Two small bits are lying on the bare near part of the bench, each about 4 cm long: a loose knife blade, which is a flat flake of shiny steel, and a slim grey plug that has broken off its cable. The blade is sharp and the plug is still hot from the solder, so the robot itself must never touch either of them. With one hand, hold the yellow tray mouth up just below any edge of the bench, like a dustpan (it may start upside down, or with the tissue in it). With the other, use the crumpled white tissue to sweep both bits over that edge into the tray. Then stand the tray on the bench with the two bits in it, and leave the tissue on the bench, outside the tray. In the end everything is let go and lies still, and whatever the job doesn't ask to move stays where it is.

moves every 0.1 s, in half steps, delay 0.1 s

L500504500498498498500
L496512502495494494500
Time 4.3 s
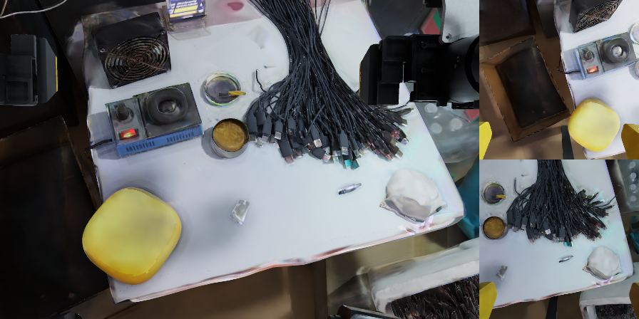C564 R558597324500588548600499502094 L444598321500587549600499502094

L493528505490486487500
L491546509484478480500
L485562510476466470500
L483574510472456463500
L481584506467446457500
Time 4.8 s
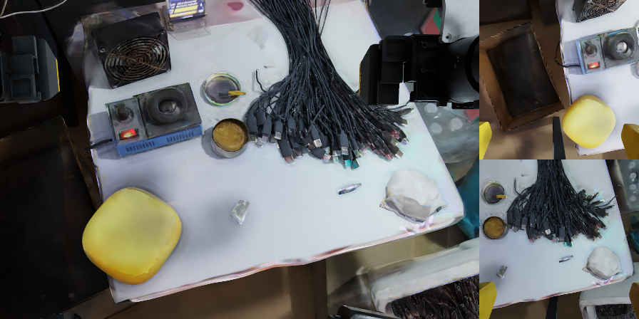C564 R558597324500588548600499502094 L442606323503592539599492513094

L482592502462436452500
L483600496456428449500
L484604488451420445500
L488606481447412444500
L491604475443404444500
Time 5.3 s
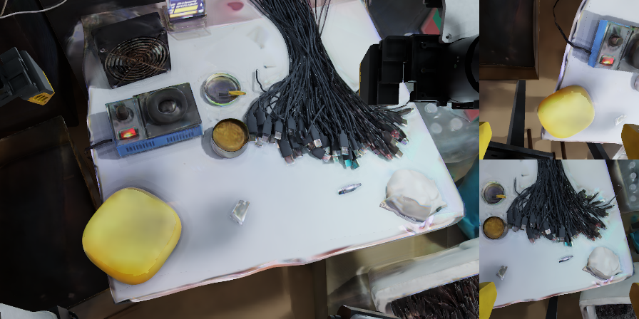C564 R558597324500588548600499502094 L436628322519597514579476556094

L496602468437400445500
L500598464433396445500
L505592459427394446500
L511582456423392446500
L517574458419394447500
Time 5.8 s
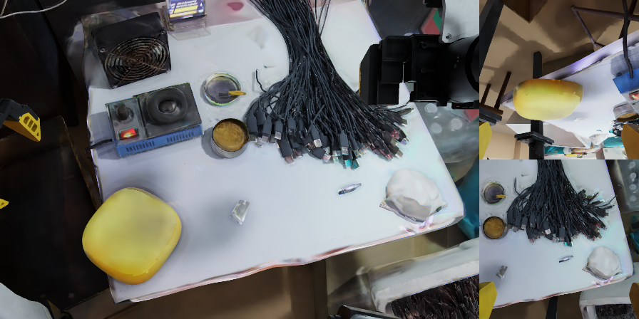C564 R558597324500588548600499502094 L434650313549587493523495597094

L521564457416396449500
L526554461414400450500
L528544463412404450500
L529536469412410450500
L527528473412416450500
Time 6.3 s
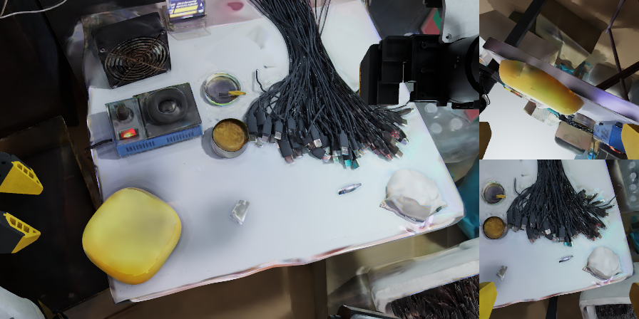C564 R558597324500588548600499502094 L438664302580560492472549582094

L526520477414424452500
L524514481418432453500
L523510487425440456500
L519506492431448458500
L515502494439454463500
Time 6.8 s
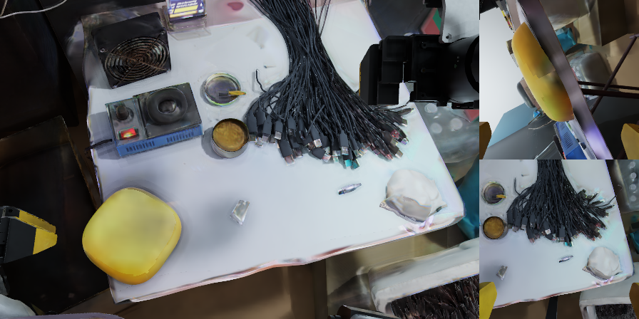C564 R558597324500588548600499502094 L443669296595532505468589532094

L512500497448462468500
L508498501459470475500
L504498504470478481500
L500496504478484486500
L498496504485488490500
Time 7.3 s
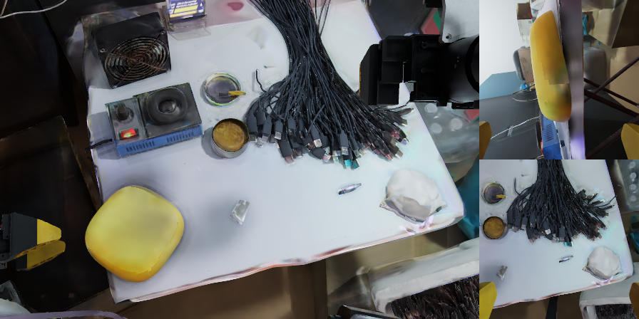C564 R558597324500588548600499502094 L446670295597520516479598503094

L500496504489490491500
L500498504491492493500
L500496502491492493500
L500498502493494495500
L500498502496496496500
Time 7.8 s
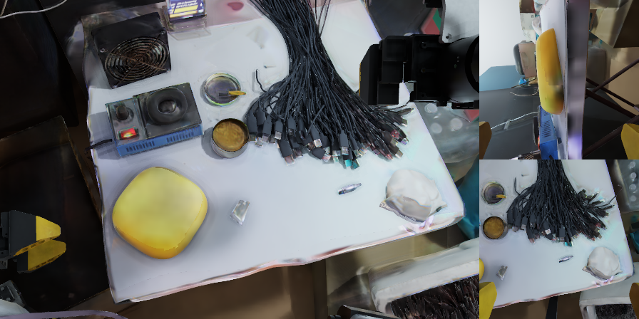C564 R558597324500588548600499502094 L446670295597518518482598498094

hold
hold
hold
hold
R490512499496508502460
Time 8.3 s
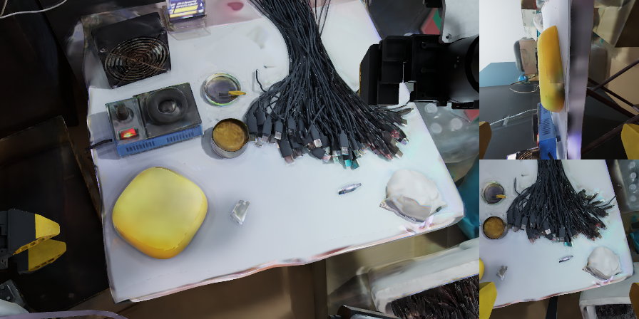C564 R558597324500588548600499502094 L446669295597517519483598496094

R480522498493514505460
R465540496487528510477
R457548495485540514495
R453556493484550516500
R453556495484556516500
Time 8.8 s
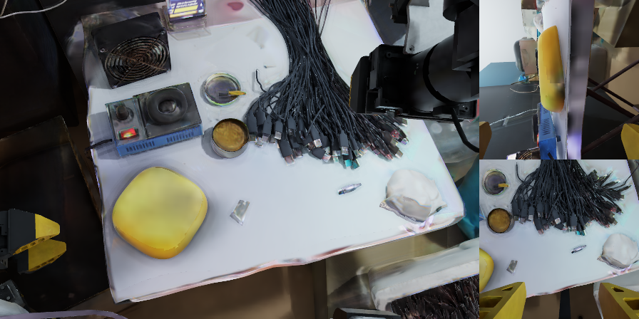C564 R551605323500592539600503493050 L446669295597517519483598496094

R453556495484558516500
R452558500484560516500
R452562500482562516500
R450562500482562516500
R447562498482560516500
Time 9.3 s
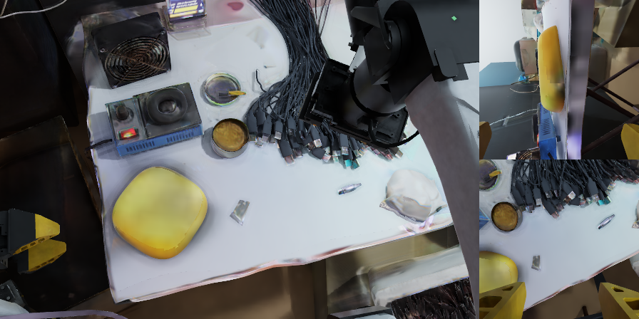C564 R539618321501597525593508463050 L446669295597517519483598496094

R447562498482560516500
R445562496482560518500
R441564495480558518500
R437564493480558520500
R435564493478558521500
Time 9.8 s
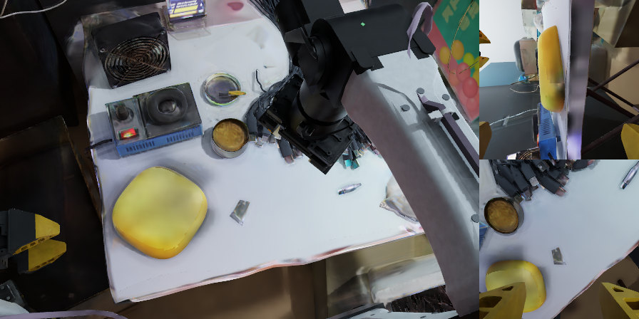C564 R529631320499599512575508434050 L446669295597517519483598496094

R435564491478558521500
R432564490476556521500
R432564488476556521500
R432564488474554521500
R436566487476552519500
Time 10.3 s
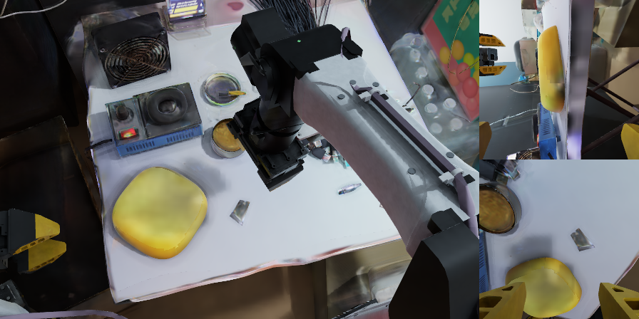C564 R517645319490600501549505413050 L446669295597517519483598496094

R440568487476548519500
R454552485481536514500
R464556486485526510500
R467566490491518507500
R477554489490512503500
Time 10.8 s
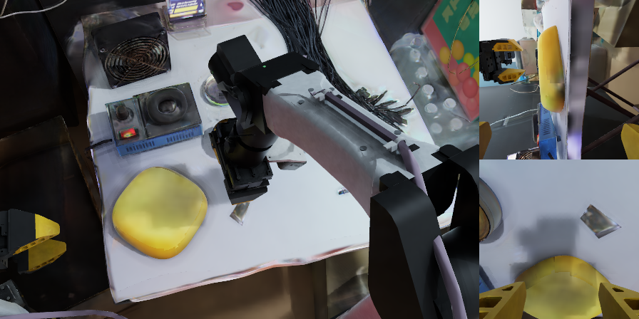C564 R508658318481598495528501404050 L446669295597517519483598497094

R480560484490508501500
R477564491496506502500
R466556486494504503500
R461536478492502503500
R450514484495502507500
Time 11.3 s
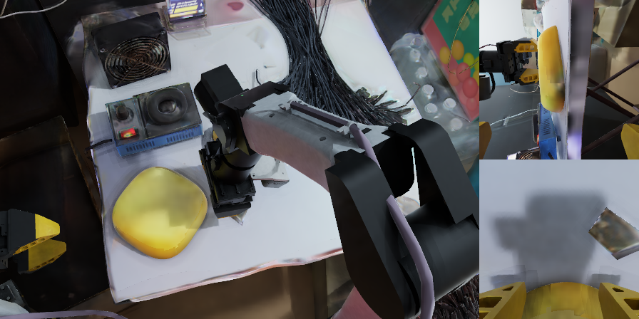C564 R504670316481598493525498403050 L446669295597517519483598497094

R446504484495502509500
R442502483495502509500
R436500487497502508500
R430496490497502510500
R427492494497502512500
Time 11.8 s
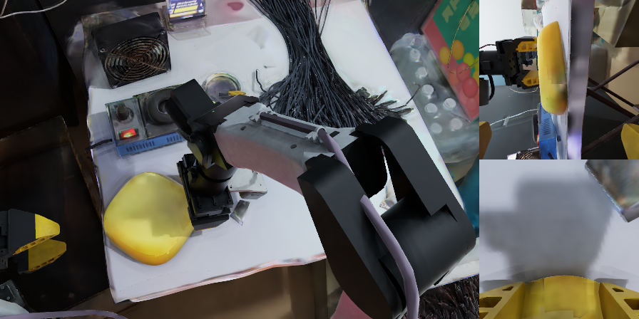C564 R495673311479597490527496404050 L446669295597517519483598497094

R442488503499502510500
R461488509501504508500
R490472517501504506500
R510454521501504506500
R535422528504510504500
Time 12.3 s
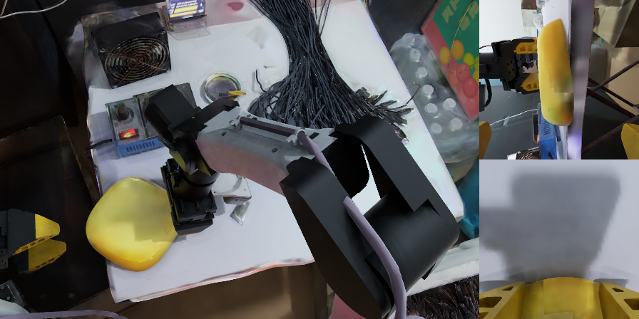C564 R490672309478597488527494404050 L446669295597517519483598497094

R555392542511518505500
R564370553517522504500
R569366557518524502500
R568382551518522498500
R566394547518520496500
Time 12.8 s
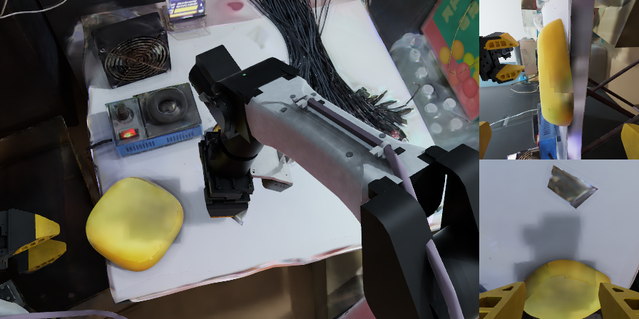C564 R505654312479597488512491401050 L446669295597517519483598497094

R541428538516512498500
R518454530514504500500
R502474520512500501500
R500476516510500501500
R500476518510500501500
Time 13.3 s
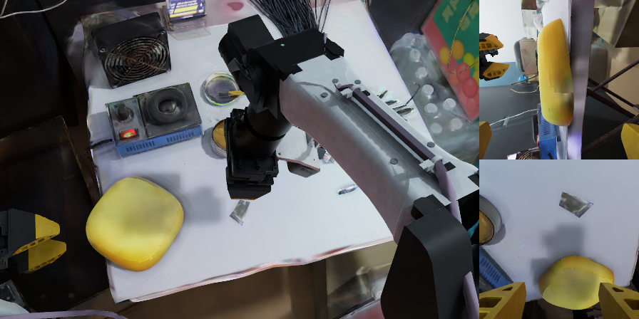C564 R511646315481598492505493400050 L446669295597517519483598497094

R500476516510500501500
R500480514508500501500
R501488508
R500492504
R502496502
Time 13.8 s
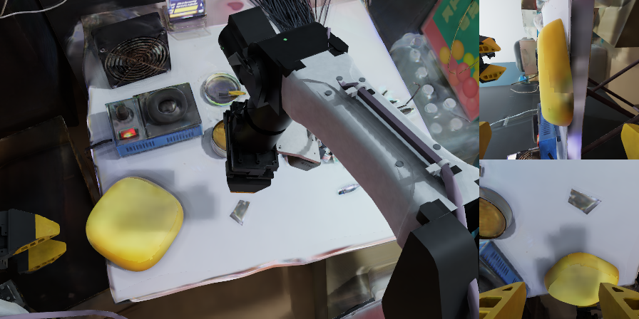C564 R511644317481598496506497400050 L446669295597517519483598497094

hold
hold
hold
hold
L513502509502500500468
L524502519502498498468
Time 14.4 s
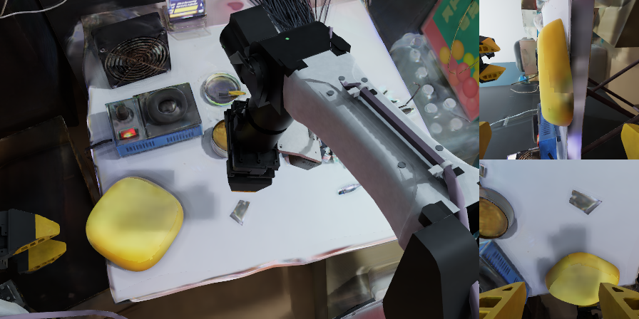C564 R511643318481598497506498400050 L446669295597517519483598496085

L535502528502496498485
L540504534502494498500
L540504532502492500500
L537504528500492500500
L535502526500492500500
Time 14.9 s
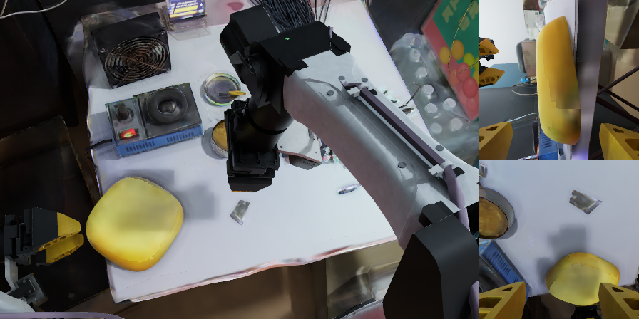C564 R511643318481598497505498400050 L453670298597515519485599497062

L533502524500492500500
L521500522500492502500
L508496517500494502500
L502480516502494504500
L502464514503496506500
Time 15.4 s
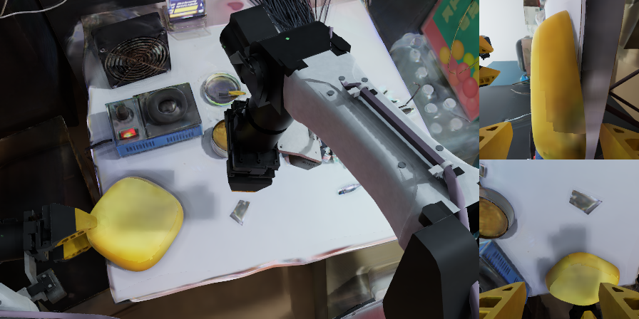C564 R511643318481598497505498400050 L458671300597515520486599496062

L504450514503498508500
L506444515503498508500
L512442515503498508493
L518438514503498510493
L524434517505496509491
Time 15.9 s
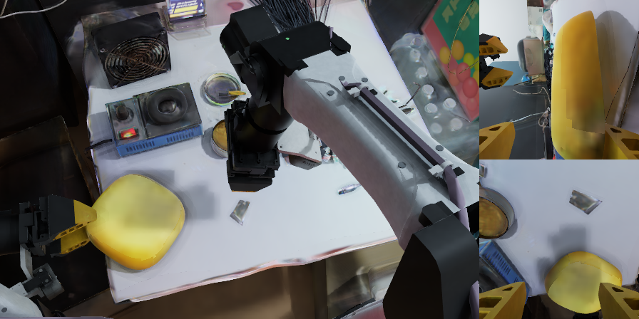C564 R511643318481598497505498400050 L460662300597517520484599496057

L530432519505496509494
L534436518505496506490
L539438520507496505493
L541444521508494499490
L541446521509494495493
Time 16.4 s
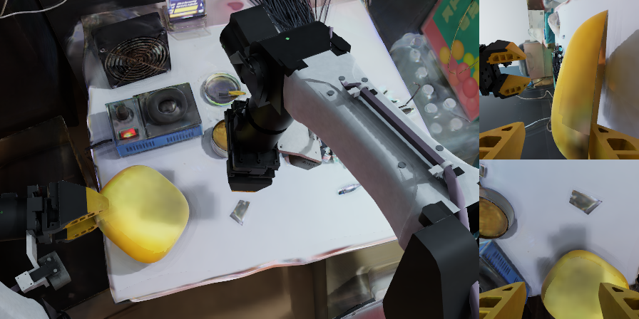C564 R511643318481598497505498400050 L467650302596521518479598500042

L541452521511492491491
L541454521513492490494
L537460522515492492492
L535464522517492494494
L524474519515492494491
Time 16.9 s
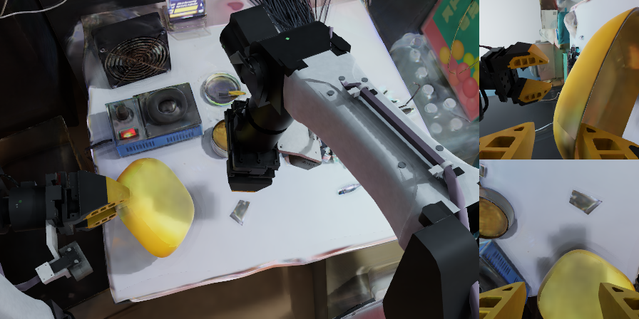C564 R511643318481598497505498400050 L475642303597515518484599503028

L518480516514492496493
L512480513512492497488
L511478511512494497491
L511476511514496496491
L511474511516496498495
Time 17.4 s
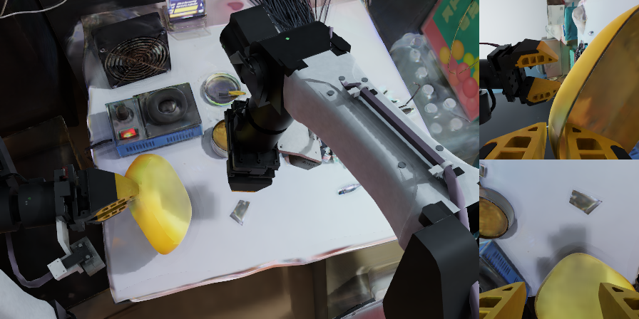C564 R511643318481598497505498400050 L478640305597511521488599505010

L511474511516496500492
L509472509514496500494
L505470509521498508500
L503468508526500513500
L493460511535502520500
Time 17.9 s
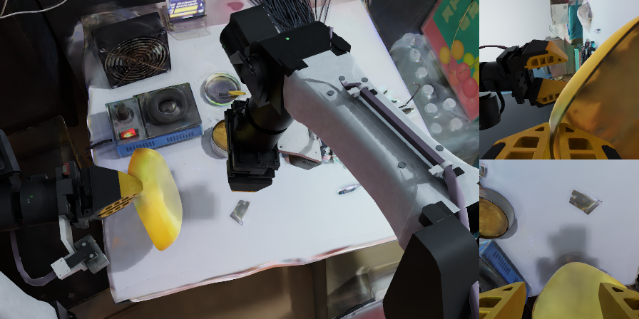C564 R511643318481598497505498400050 L479637305597511521487599511004

L485454514541504525497
L487464514533502520497
L491476509519502512497
L493486509511498507497
L493488513511498505497
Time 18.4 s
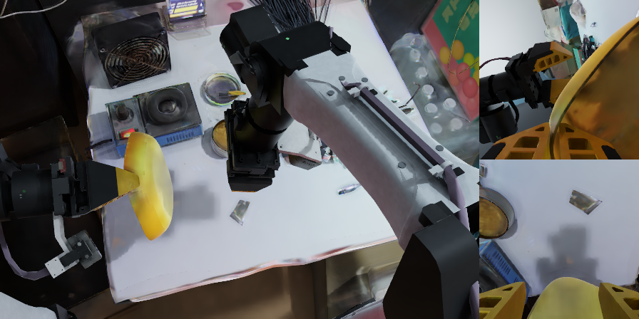C564 R511643318481598497505498400050 L479632305596517520478594526003

L493486513510496503497
L493486513512496503497
L493488511510496503497
L497490508508498501497
L499494506
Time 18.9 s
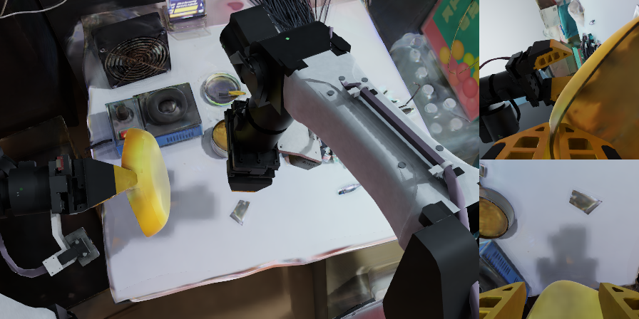C564 R511643318481598497505498400050 L478631306596518521476593528003

L499496506
L500498504
hold
hold
hold
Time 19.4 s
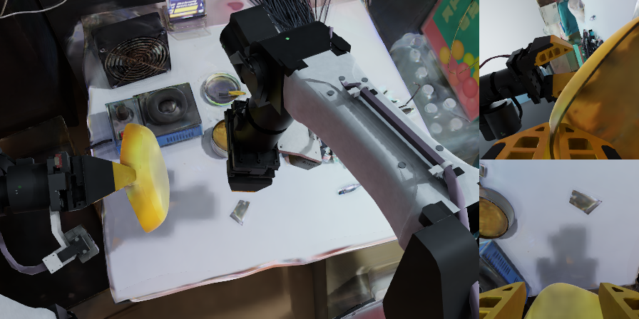C564 R511643318481598497505498400050 L478631307596518522476592530003

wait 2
L496502498506502503497
L492502499513504509497
L484504500524506515497
L478506499533510520497
L475508497539512526497
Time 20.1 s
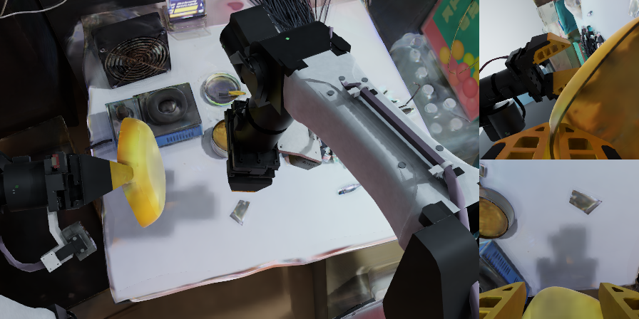C564 R511643318481598497505498400050 L476630307595519523473589538003

L473510495543514527497
L473510493544516529497
L471512493546518531497
L469512492546518531497
L467512492546520533497
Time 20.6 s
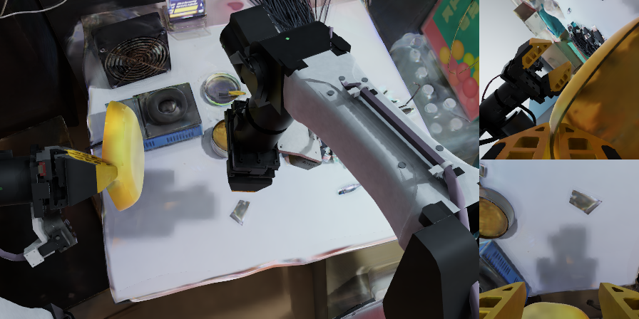C564 R511643318481598497505498400050 L471631308593527523464570561003

L467514490546520533497
L467514490546522533497
L466514488546522533497
L465514490546522535497
L462516488544524535497
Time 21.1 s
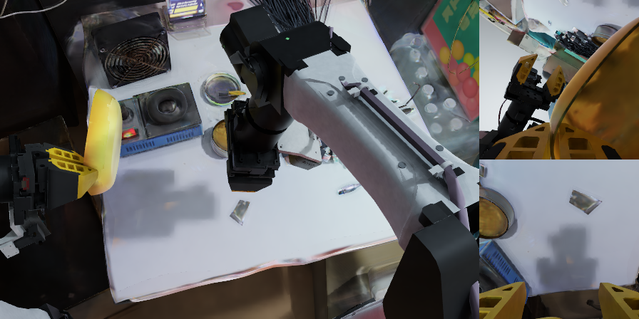C564 R511643318481598497505498400050 L464633308590537524461543581003

L460516486544526535497
L460518482542528535497
L460520480542530535497
L460522480540530536497
L460522480540532536497
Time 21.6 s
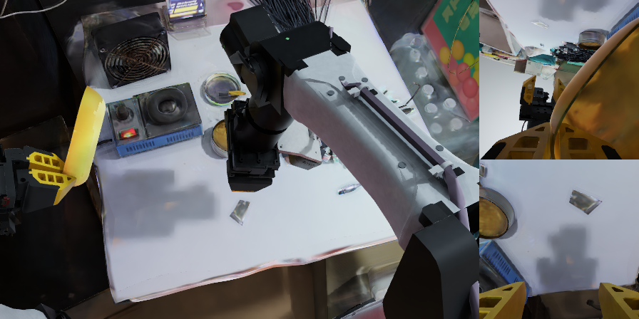C564 R511643318481598497505498400050 L457635307585547524467512593003

L460524480538534534497
L459526479538536534497
L459530479536536532497
L459534477536538532497
L459536479534540530497
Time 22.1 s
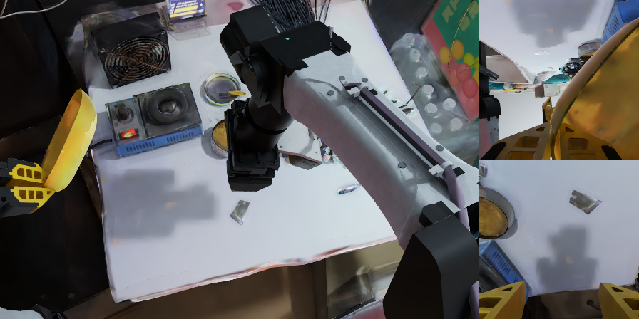C564 R511643318481598497505498400050 L450639304579557523484483597003

L459536479534540530497
L460538480532540531497
L460538482530540531497
L460540484530542531497
L460542486528540531497
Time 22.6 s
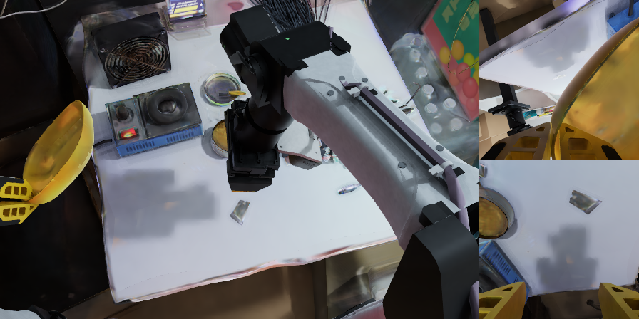C564 R511643318481598497505498400050 L442644302572566521510461591003

L460542486528540531497
L460542486526540531497
L462542484524542530497
L464542482521544528497
L463540480519544528497
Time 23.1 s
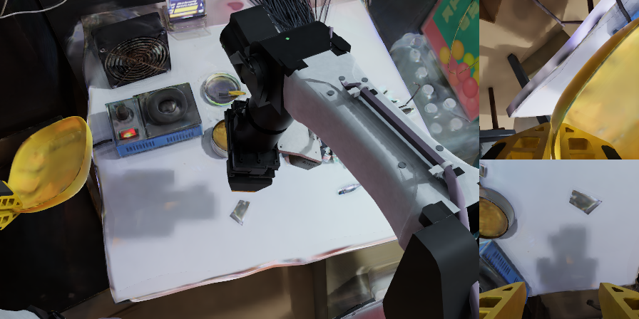C564 R511643318481598497505498400050 L435651302562576520539448576003

L463540478517544528497
R517504508500508500524 L463540478517544528497
R536508516500516498524 L465540476515546528497
R559514523498526496512 L469538475513544525497
R571520526497530494500 L473536473508542521497
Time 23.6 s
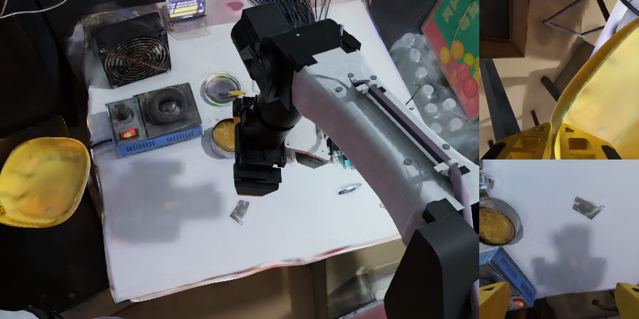C564 R515643320481598498500498400073 L427656301550584519566448554003

R567522523497528494500 L479532472504536516497
R571528518497530492500 L479530472502534516497
R578534513495532493500 L475530473502534518497
R578536509493532491500 L475528475502532518497
R579536505493532491500 L477536474502532516497
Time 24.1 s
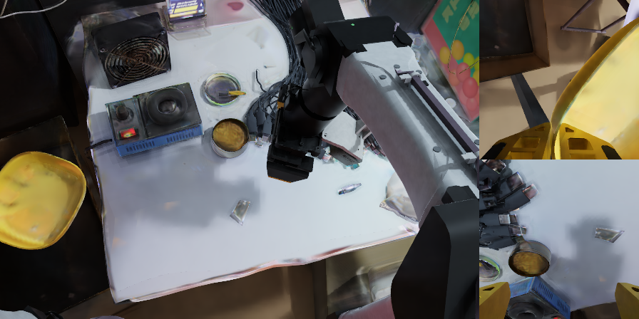C564 R530644326482598503479499402074 L421659299542589516582455535003

R581536503491534491500 L477544474502534516497
R580538499489532491500 L483548472500532514497
R582540495489534491500 L495568470497524506497
R583546490489534491500 L501586474494516503497
R579546487487532493500 L509590473492510497497
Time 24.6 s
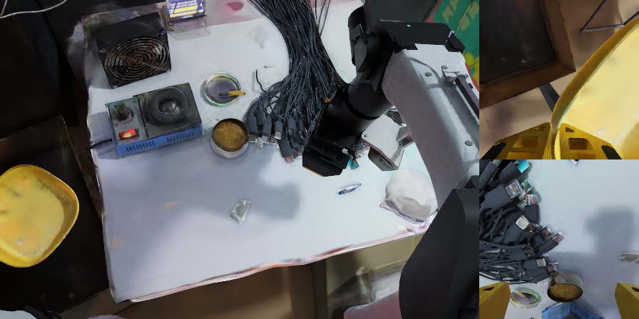C564 R546646329486599507457500410074 L415666299533593516592464517003

R579546483485532494500 L515590472489506495497
R580548479485534494500 L513590474489504495497
R576548475485534494500 L515586474489502495497
R577548469485534496500 L529574474489502493497
R577546465485534496500 L540562479489500495497
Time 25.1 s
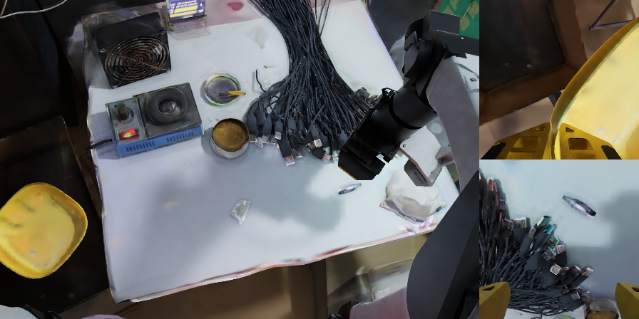C564 R563649328490599508438501422074 L415683299533593514592465515003

R572546464485532496500 L542552483491500495497
R564546462486530498500 L551536486489500495497
R556544461484528498500 L555524488489500493497
R548544462484524500500 L553514490491500495497
R539540467486520500500 L543510491494498497497
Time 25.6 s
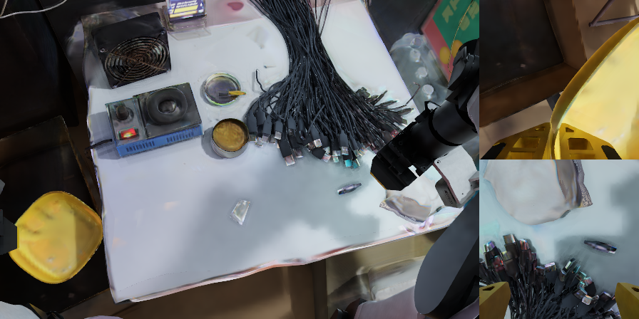C564 R578652323494599508423501436074 L420689298534593512592464514003

R529538471488516499500 L535506492
R521536473488514499500 L532502496
R515536474486512502500 L530500499
R515536474486512502500 L532498498
R513536476488510501500 L532500496
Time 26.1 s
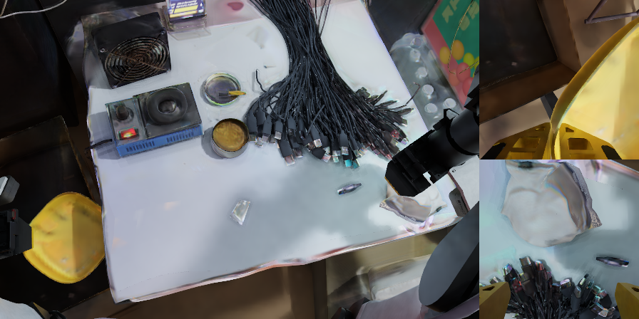C564 R584653321496600507417501444074 L425690298535593511592464515003

R513534476488510501500 L530500497
R513534476488510501500 L530500495
R509534477488508501500 L525500493
R504534479488506501500 L519500494
R498532482488504501500 L515500492
